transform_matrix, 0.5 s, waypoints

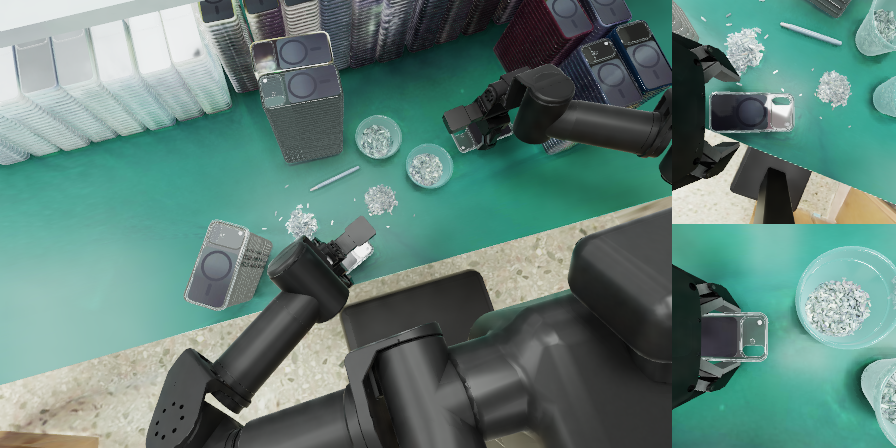R 453 -170 27, 0 0 -100, 99 10 0, 75. L 227 272 45, 8 -18 -98, -92 -40 0, 92. Camera 127 293 968, 20 -6 -98, -27 -96 0
right matrix: -0.104 0.995 0.000 0.453 0.995 0.104 -0.002 -0.170 -0.002 0.000 -1.000 0.027; gripper: 0.075
left matrix: 0.393 -0.916 0.084 0.227 -0.897 -0.401 -0.184 0.272 0.202 -0.003 -0.979 0.045; gripper: 0.092

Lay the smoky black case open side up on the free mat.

right matrix: -0.103 0.995 -0.004 0.452 0.995 0.103 -0.002 -0.169 -0.002 -0.005 -1.000 0.004; gripper: 0.069
left matrix: 0.396 -0.915 0.081 0.228 -0.895 -0.404 -0.187 0.265 0.204 0.002 -0.979 0.017; gripper: 0.090
